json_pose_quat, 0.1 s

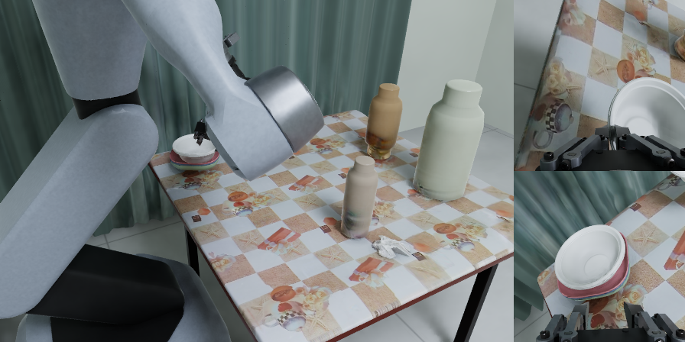R 225 71 126, 9 73 -68, 80 -46 -38, 39. L 477 241 116, 55 -29 -78, 14 -89 43, 7. Camera -108 -840 620, 40 76 -51, 89 -46 0
{"right": {"position": [0.225, 0.071, 0.126], "rotation": [0.335, -0.826, -0.399, -0.215], "gripper": 0.039}, "left": {"position": [0.477, 0.241, 0.116], "rotation": [0.194, 0.935, 0.131, 0.268], "gripper": 0.007}}

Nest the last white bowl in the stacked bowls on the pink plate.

{"right": {"gripper": 0.040}, "left": {"position": [0.417, 0.250, 0.117], "rotation": [0.198, 0.938, 0.111, 0.260], "gripper": 0.000}}
